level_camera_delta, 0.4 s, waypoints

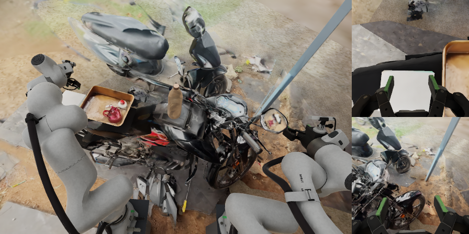R 544 751 444, 4 53 84, 100 -4 -3, 91. L -646 977 863, 1 94 34, 97 6 -21, 72. Camera 1950, 1 84 54, 100 -2 0

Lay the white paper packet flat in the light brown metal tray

L487498509502507499499
